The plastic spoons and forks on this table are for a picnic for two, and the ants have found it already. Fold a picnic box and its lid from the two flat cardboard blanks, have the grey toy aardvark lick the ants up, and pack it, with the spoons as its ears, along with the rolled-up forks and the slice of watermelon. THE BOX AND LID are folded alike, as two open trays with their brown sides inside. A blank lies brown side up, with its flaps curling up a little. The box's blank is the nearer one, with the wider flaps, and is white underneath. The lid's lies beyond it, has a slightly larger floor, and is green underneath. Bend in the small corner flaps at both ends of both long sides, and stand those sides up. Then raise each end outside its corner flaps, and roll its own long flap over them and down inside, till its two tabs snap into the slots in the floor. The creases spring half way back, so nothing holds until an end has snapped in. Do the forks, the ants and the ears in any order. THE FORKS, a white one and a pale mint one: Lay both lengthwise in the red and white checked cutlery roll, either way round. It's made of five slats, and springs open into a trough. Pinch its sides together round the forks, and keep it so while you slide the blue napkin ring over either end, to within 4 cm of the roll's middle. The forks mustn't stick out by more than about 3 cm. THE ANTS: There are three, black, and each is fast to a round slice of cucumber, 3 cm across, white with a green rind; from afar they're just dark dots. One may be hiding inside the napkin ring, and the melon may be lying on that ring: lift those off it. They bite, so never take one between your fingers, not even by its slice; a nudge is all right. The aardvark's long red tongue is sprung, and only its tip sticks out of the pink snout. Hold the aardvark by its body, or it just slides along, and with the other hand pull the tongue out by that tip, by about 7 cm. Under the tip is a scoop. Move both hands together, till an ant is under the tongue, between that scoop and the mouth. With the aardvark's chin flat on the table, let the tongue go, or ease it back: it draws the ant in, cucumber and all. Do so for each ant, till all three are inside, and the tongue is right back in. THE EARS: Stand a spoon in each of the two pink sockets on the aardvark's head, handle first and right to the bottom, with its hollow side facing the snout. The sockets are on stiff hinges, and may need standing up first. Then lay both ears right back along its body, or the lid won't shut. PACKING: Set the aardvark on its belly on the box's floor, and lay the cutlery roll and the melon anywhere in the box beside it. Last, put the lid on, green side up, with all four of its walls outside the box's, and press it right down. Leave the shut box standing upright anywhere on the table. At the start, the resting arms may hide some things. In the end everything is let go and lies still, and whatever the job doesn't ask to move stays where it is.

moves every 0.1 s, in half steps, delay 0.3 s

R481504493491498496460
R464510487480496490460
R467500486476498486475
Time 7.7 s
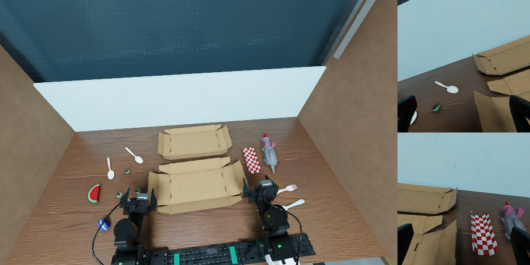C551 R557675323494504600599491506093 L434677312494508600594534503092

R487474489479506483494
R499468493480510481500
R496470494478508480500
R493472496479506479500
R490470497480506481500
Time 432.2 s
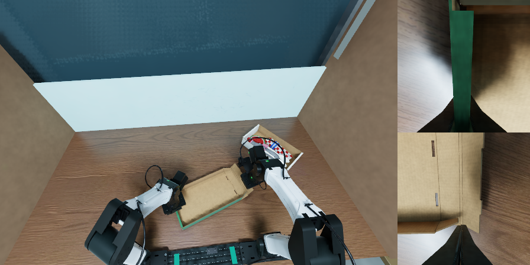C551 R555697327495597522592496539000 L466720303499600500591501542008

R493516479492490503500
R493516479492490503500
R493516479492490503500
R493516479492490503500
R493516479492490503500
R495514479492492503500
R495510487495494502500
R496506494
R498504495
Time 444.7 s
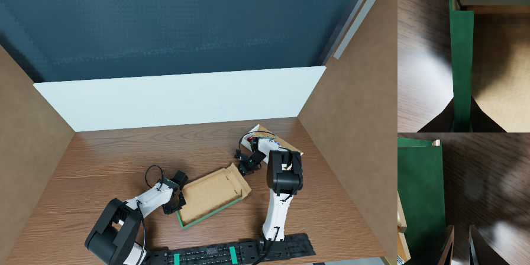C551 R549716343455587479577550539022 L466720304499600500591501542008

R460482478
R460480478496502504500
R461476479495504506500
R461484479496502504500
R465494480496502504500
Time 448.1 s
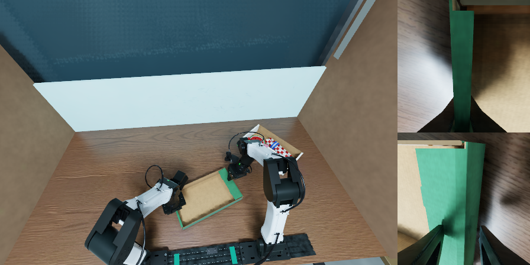C551 R538713338464592482583540539034 L466720304499600500591501542008

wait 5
R503508495505500485495
R505514489514500471495
R504516491520500459494
R511504501526502453500
R513496511528504452494
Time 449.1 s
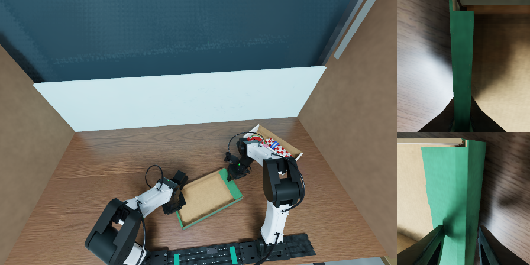C551 R537715337466592482584538539031 L466720304499600500591501542008

R513498511528506452500
R513502509520506465500
R512502508512508481500
R510504507506506492500
R508504506505504494500
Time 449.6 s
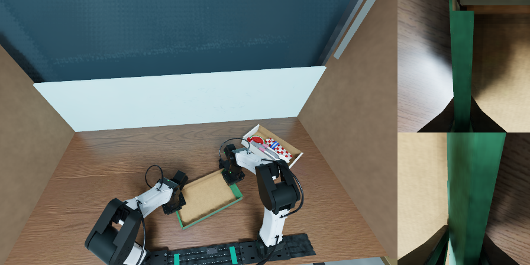C551 R538721334496600492589507545024 L466720303499600500591501542008

R508504506505504494500
R510504507505504494500
R510504507504502496495
R510504507504502496495
R510504507504502496487
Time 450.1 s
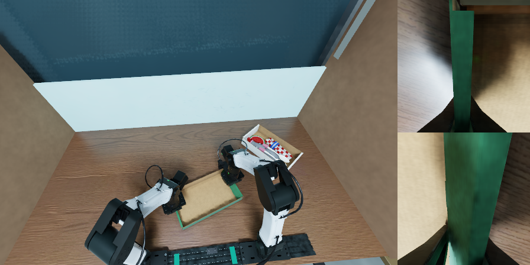C551 R538721334500600494590503544024 L466720303499600500591501542008

R510506507504502496489
R507506504504502497493
R504504502
R504504502
R504504502
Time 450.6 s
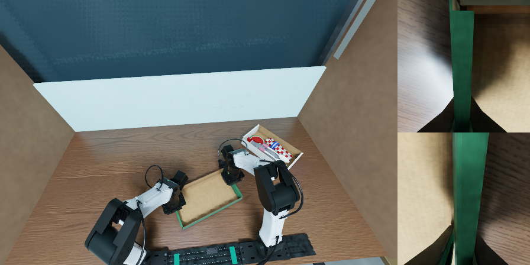C551 R539721335502600495590500543014 L466720304499600500591501542008

R504504502502500501487
R504504502
R500504500499500502494
R498504499499500502493
R498504499499500502493
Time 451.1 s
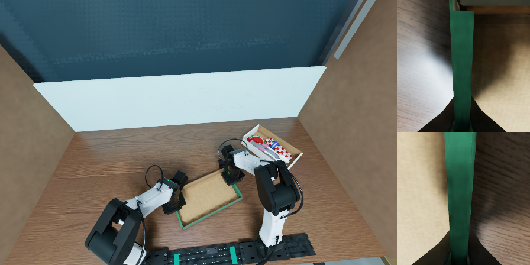C551 R539721335503600496590499543008 L466720304499600500591501542008

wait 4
R496494509503500504493
R492486516504500504493
R492486516504500504493
R494486517504500504493
R492486516506500505493
R494486517506500505493
R492486516504500504493
R492486516504500504493
R492486516504500504493
R494486517506500505493
R493486519506500505493
R494486517505500503493
R494486517505500503493
R494486517505500503493
R494486517506500505493
R494486517506500505493
R494486517504500504493
R494486517505500503493
R494486517505500503493
R494486517507500504493
R494486517507500504493
R494486517504500504493
R492486516504500504493
R492486516504500504493
R493486519507500504493
R493486519507500504493
R494486517505500503493
R494486517505500503517
R494486517504500504517
R494486517506500505513
R492488516506500505500
R492488516504500504500
R492488516504500504500
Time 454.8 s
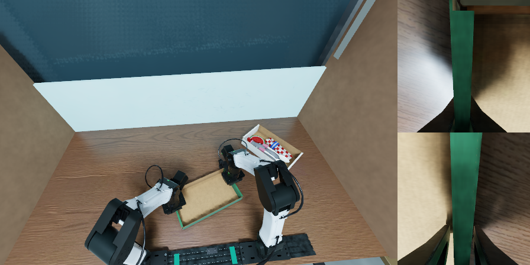C551 R539721335504600496590498543023 L467720304499600500591501542008

R492458512509500504500
R491428509512498504500
R488400512515498505500
R484400528523498507500
R481408529536488504500
R485422513542480496500
R488426492545472491500
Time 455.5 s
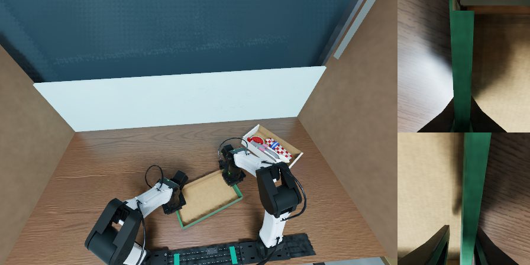C551 R539714333504600495590499544023 L467720304499600500591501542008

R494430481545470486500
R498438477544468484540
R499444475545468482540
R500446473545470482531
R501446471545470482512
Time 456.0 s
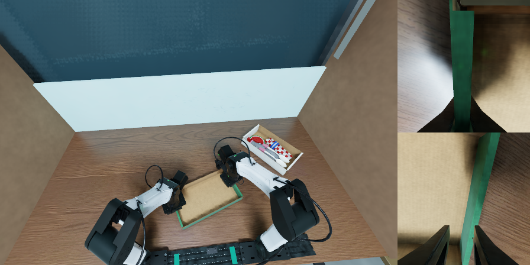C551 R536705330507598516582485555033 L467720304499600500591501542008

R500446473546472483506
R500446473546472483500
R500448473546472483500
R500448473546474483500
R495450473546474483500
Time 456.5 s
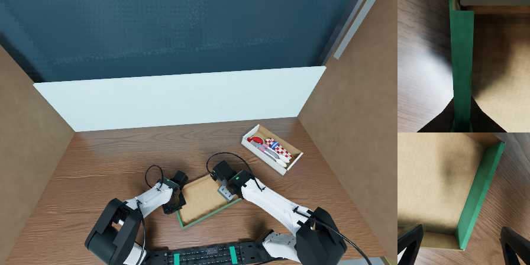C551 R534698322510590542565462566074 L467720304499600500591501542008

R490452475546476483500
R486456479546478485500 L496472512
R484460483545480486500 L493446523503498499494
R490464493538488492500 L496442531506498496494
R486472493537486489500 L484454550501504494494
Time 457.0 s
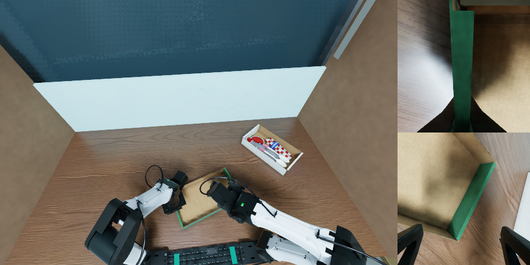C551 R530692314507576565543439567074 L466719303499600499591501542008

R476480490538482487500 L470468556491510496494
R466484488541478485500 L462474568485516495494
R465484489544478484500 L462478568484520492494
R464482491545476482500 L464474569487522491494
R466480492545476482500 L463472571487524489494
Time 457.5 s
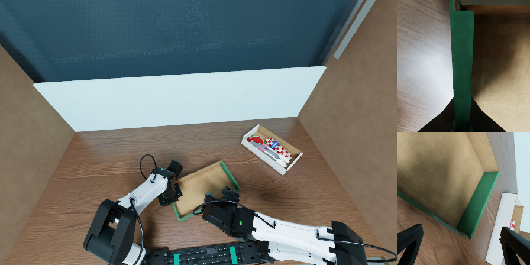C551 R522691308499559581523421557074 L461710312499600495590503543008

R466482492546476480500 L463474571487524489494
R469484491546476476500 L463476571487524489494
R470486489546474471500 L476488548493518492494
R471488490546474469500 L491498527497514492494
R471492499536484469500 L501504507498508495494
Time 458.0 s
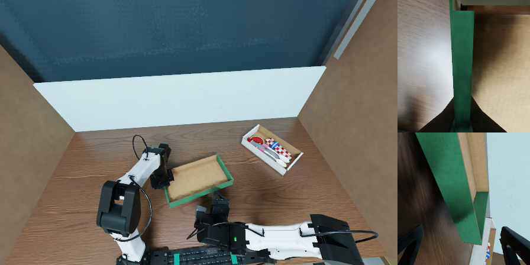C551 R512691305485539591511409540074 L453703324502599484594503535008

R477502506524494465500 L502506505497504496494
R476500508517498475500 L500506504
R475492510512500490500 L500506504
R479488510509502495500 L500506504
R481486511507502499500 L500506504
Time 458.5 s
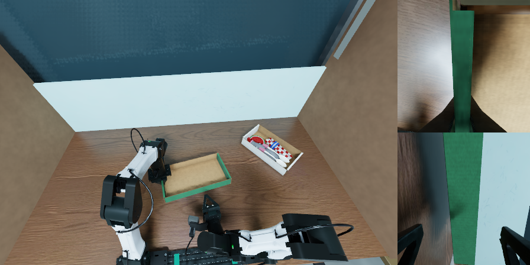C551 R503692304474521594498402521074 L451702328503599483596502529008

R478480509506502505500 L500506504
R482476509504502506500 L500506504
R487476509504504506500 L501504503
R488472507503504508500
R493476505503504508500 L503498499
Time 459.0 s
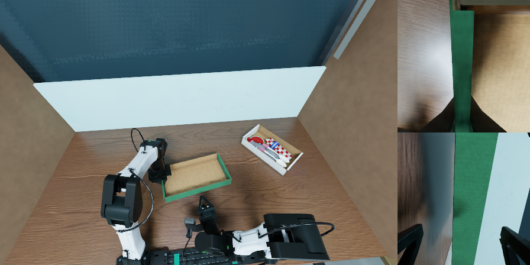C551 R499695304473519594491402517074 L451702328504598482596501528008

R496480503502502505500 L504494496503502499494
R501484503 L505492494
R501484503 L505492494
R501482503502502505500 L505492494
R501482503502502505500 L505492494
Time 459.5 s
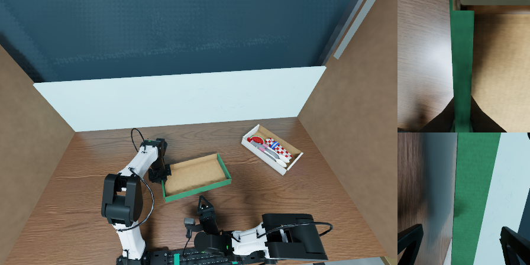C551 R499695304473519594490402517074 L451703328504598482596501528008

R500482504502502505500 L505492494
R500482504502502505500 L504492493
R501482503502502505500 L501496494
R501482503501502507500 L502500492
R500482504501502507500 L502504492
R500482504503504508500 L502504492
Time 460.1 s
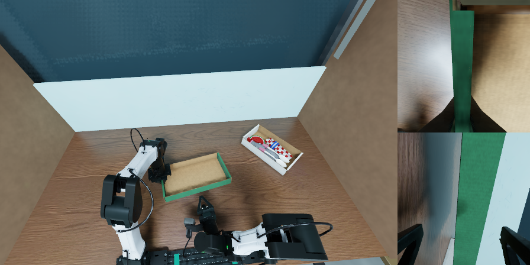C551 R499695304473519594489402517074 L451701329504599484596500528008

R500482504503502508500 L502504492
R500482504501502507500 L502504492
R503484504 L502504492
R503486504502504505500 L501504494
R500482504502504510500 L500502496
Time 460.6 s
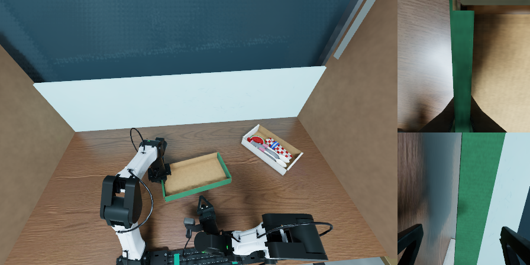C551 R499695304473519594490402516074 L451701329504599484596500528008

R500480504502504510500
R500482504502504510500
R500482504502504510500
R500482504502504510500
R501482503503504508500
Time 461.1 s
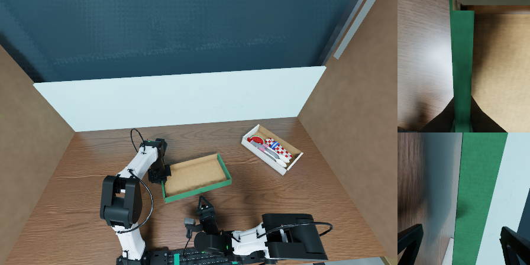C551 R499695304473519594488402516074 L451702328504598483596501528008

R501482503503504508500
R501484503501502507500
R501484503501502507500
R501484503501502507500
R501484503501502507500
R501484503501502507500
R494482530500502513500
R489484559499502520500
R478494576499498511500
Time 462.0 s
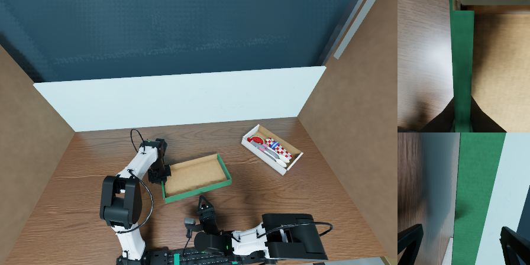C551 R499694304473518595489402516074 L451702327504598483596501528008

R464512573500492496500
R463510544499488493500
R461502525498486495500
R468498515499488497500
R471496513500492500460
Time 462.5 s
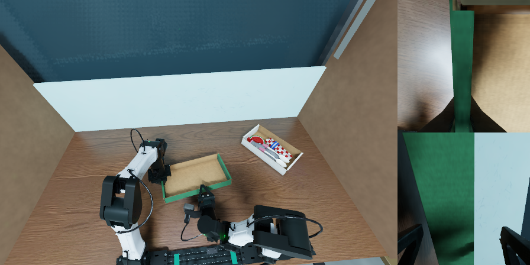C551 R498692317477515596503401516074 L451702327504598483596501528008

R476496508500494500460
R479494505501494503460
R479492505500494504460
R479492505500494504460
R481492506500496504460
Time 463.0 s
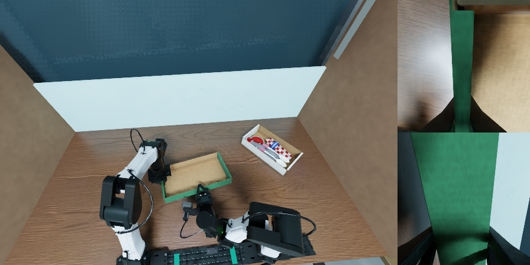C551 R496693319475516595499401516044 L451701327505598483596500528008

R481490506500496504490
R481490506500496504490
R481490506500496504490
R481490506500496504490
R481490506500496504490 L500502500500500500522
R481490506500496504490 L500502500500500500522
R485492504499496506490 L501502498500500500515
R490492502501498507490
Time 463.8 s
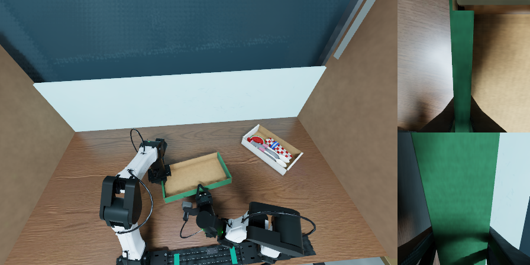C551 R496693319474516595498401516044 L451701327504598483596500528011

R493492501501500507490
R496492500501500507490
R496492500501502507490
R497492501501502507490
R497492501501502507490
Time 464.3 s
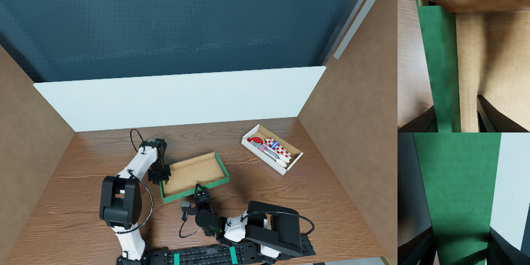C551 R494693319472517595497401517043 L451701327504598483596501528028

R497490501501502507490
R497490501501502507490 L494472504
R497490501501502507490 L488442505498498499500
R497490501501502507490 L483414516
R503494499 L488432532510498498500
R503496499 L469442518515496501500
R503498499 L453444497517496502500
R503498499 L436428486522494504500
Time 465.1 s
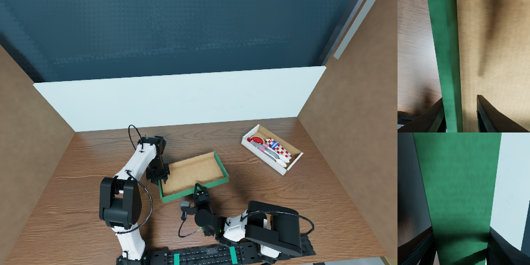C551 R493693320472516595499401517043 L451694326504598479596502528028

R503498499 L447442485518496504500
R503498499 L438466476516496508500
R503498499 L426488470519494512500
R504498500 L412488465522490513500
R511480501502506501490 L408480465525492517500
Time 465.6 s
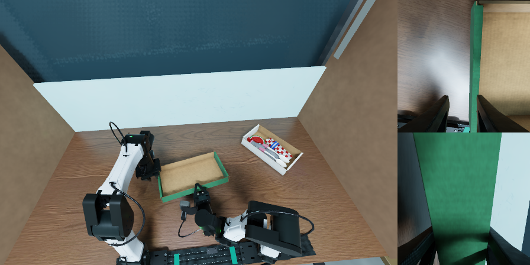C551 R493692320472516595500401517043 L443682325506600492595497531028

R515462501501508503490 L409480464525496517500
R521444504504512506490 L410484462524498519500
R521434506501516521490 L410484460522502518500
R523444507497520528490 L410484460522504518500
R526450506497522534490 L412484461522504520500
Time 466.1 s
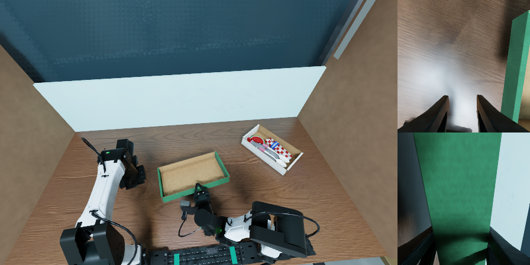C551 R494691320473517595498402517043 L428679318501599511592496538028

R530444508497524543490 L442490473511506514500
R534438508494528548490 L470496488503508508500
R538432510495530555490 L487502498498506504500
R541428511496532563490 L489504499
R545434513498532564490 L488502501
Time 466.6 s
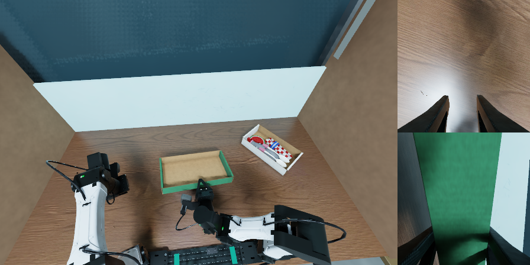C551 R498681321481517597516403520043 L414676310491596527593498538028

R549438513498532562490 L487502500
R553442515501532561490 L487502500
R556444514501532561490 L488502501
R559450516502532559490 L488502501
R559452516504532560490 L488502501
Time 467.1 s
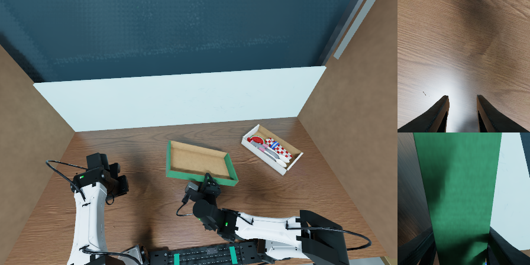C551 R504671323491517598547414519043 L414676310491596526593499536028

R563458518506532561490 L488502501
R564462516506532559490 L488502501
R563478513507530553490 L488502501
R558490509508526546490 L491502500
R553500506506522538490 L495502502
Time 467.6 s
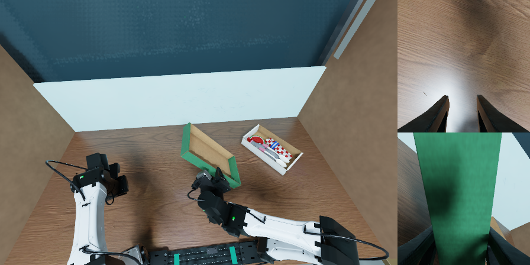C551 R514663326504516599575435508043 L414676310491596526593499536028

R544508502503518526490 L496502503
R538514501502516519490 L496502503
R535514502502514514490 L496502503
R538514501503514513490 L496502503
R536514500501514512490
